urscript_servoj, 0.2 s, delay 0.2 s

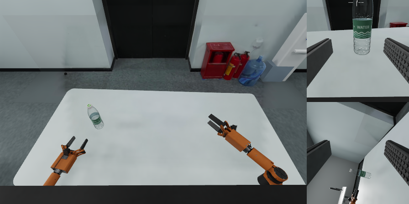R joints 87 -70 -87 -84 118 44 -31, 472 -277 292, 79 62 0, 21 -26 -94, 73. L joints -63 -82 94 -81 10 -31 -13, 467 429 101, 97 -21 -11, -21 -98 0, 72. Torso joints 22. Base. Camera 56 0 889, 66 0 -75, 0 -100 0
servoj([1.5194, -1.2230, -1.5106, -1.4601, 2.0675, 0.7685, -0.5345]) # right
rq_move(0) # right
servoj([-1.1067, -1.4233, 1.6469, -1.4075, 0.1669, -0.5423, -0.2308]) # left
rq_move(1) # left
set_torso([0.022])
set_base([0.000, 0.000, 0.0000])

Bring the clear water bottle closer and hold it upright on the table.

set_base([0.017, -0.010, 0.0000])
